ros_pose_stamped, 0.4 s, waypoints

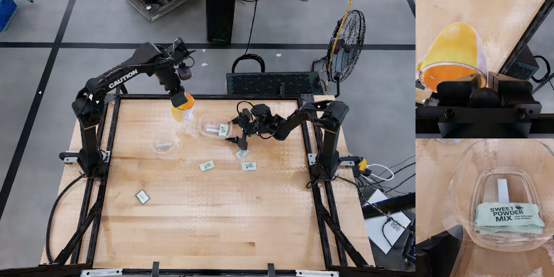R 188 -90 24, 14 85 -50, 99 -16 1, 76. L 254 115 204, 8 -28 -96, 93 36 -3, 7. Camera -302 6 1020, 41 0 -91, 1 -100 0
right_pose: {position: {x: 0.1875, y: -0.0900, z: 0.0236}, orientation: {x: -0.661, y: -0.562, z: -0.381, w: 0.320}}
right_gripper: {position: 0.0761}
left_pose: {position: {x: 0.2541, y: 0.1148, z: 0.2042}, orientation: {x: 0.557, y: 0.818, z: -0.094, w: 0.110}}
left_gripper: {position: 0.0074}

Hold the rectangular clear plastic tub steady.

right_pose: {position: {x: 0.1876, y: -0.0898, z: 0.0235}, orientation: {x: -0.661, y: -0.561, z: -0.381, w: 0.321}}
right_gripper: {position: 0.0621}
left_pose: {position: {x: 0.2387, y: 0.0829, z: 0.1781}, orientation: {x: 0.366, y: 0.921, z: -0.031, w: 0.131}}
left_gripper: {position: 0.0000}
